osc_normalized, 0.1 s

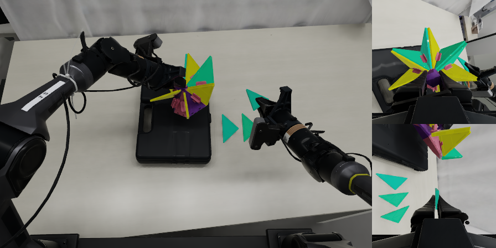R 347 -227 172, 86 31 -41, 44 -2 90, 4. L 403 -11 180, 19 -69 -70, -30 -72 62, 26. Camera -4 2 762, 44 -5 -90, -3 -100 4

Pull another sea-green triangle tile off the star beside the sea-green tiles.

[0.032, -0.149, -0.106, -0.035, 0.059, -0.008, 1.00, -0.003, -0.005, 0.000, 0.011, -0.198, -0.223, 1.00]
